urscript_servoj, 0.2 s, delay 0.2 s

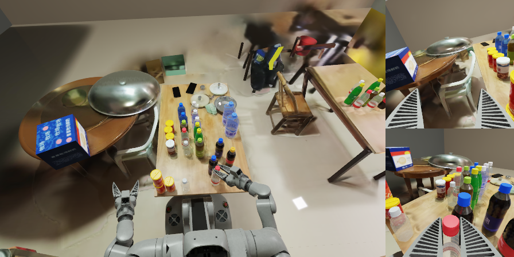R joints -111 -14 15 -144 -2 -47 51, 461 -136 207, 69 57 -44, 64 -77 0, 35. L joints 158 28 -35 -160 -36 26 25, 382 406 270, 90 23 -36, 13 -95 -27, 118. Camera -74 28 1301, 62 -3 -78, -7 -100 -3
servoj([-1.9454, -0.2381, 0.2557, -2.5161, -0.0334, -0.8257, 0.8923]) # right
rq_move(181) # right
servoj([2.7553, 0.4826, -0.6117, -2.8001, -0.6272, 0.4619, 0.4443]) # left
rq_move(4) # left

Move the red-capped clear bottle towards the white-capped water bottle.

servoj([-1.9449, -0.2363, 0.2594, -2.5344, -0.0310, -0.8434, 0.8950]) # right
rq_move(196) # right
